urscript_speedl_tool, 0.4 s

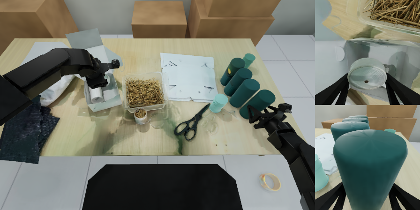R 442 534 304, -14 22 97, 99 0 14, 65. L -244 483 409, -1 93 36, 35 34 -87, 57. Base. Camera 612, 1 86 50, 100 -1 0

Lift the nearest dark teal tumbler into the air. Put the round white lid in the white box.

speedl(in_tool([0.041, -0.044, -0.045, 0.17, -0.02, 0.02]), a=5) # right
rq_move(118) # right
speedl(in_tool([-0.021, -0.016, 0.052, 0.07, 0.01, -0.01]), a=5) # left
rq_move(136) # left
set_base([0.000, 0.000, 0.003])
